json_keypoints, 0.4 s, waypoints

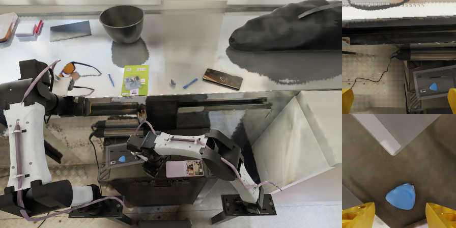R 157 71 21, 0 -1 -100, 85 -52 1, 51. L 273 363 304, 45 2 -89, 2 -100 -1, 94. Camera -126 15 859, 56 -1 -83, -1 -100 1
{"right": {"points": [156.7, 72.0, 141.0, 126.7, 89.3, 20.8, 186.9, 52.2, 21.2]}, "left": {"points": [218.8, 360.1, 411.4, 273.8, 305.6, 303.4, 271.7, 419.5, 305.0]}}

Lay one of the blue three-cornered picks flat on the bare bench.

{"right": {"points": [157.5, 73.8, 127.0, 127.8, 89.6, 6.7, 186.2, 51.5, 7.5]}}
